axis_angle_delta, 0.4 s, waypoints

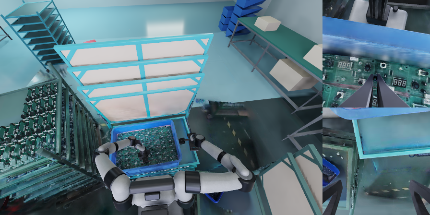R 314 -298 212, 3 -2 -100, 100 0 3, 89. L 254 80 59, -55 -13 -83, -24 97 1, 5. Camera -76 -41 1218, 61 -3 -79, -8 -100 -2

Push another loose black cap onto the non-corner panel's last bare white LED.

right position: 0.0 0.0 0.0; rotation: 0.63 -0.46 0.63 0.2; gripper: 9.0
left position: -1.8 3.5 -0.3; rotation: 0.08 0.07 -0.99 7.4; gripper: 0.1
